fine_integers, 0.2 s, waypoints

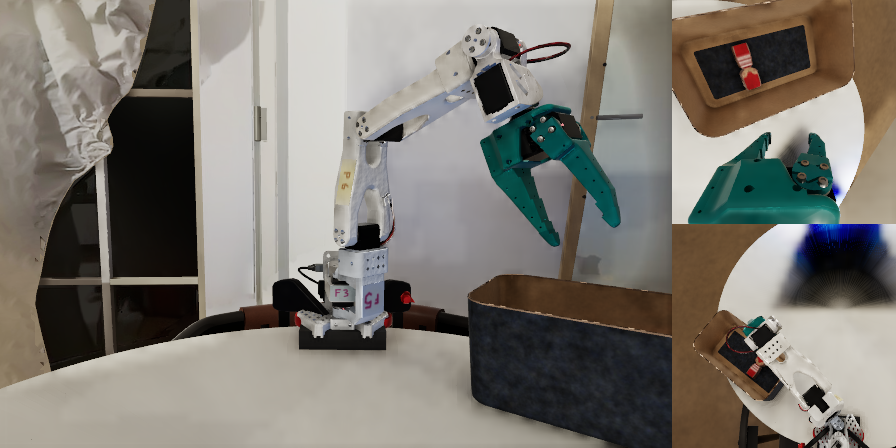R 183 169 167, 29 27 -92, 70 60 40, 37. Camera 539 -7 208, -99 0 -12, 0 100 1
18304,16938,16651,12212,26663,5604,3725

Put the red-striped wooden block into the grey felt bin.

18355,16943,16662,12182,26598,5751,3840
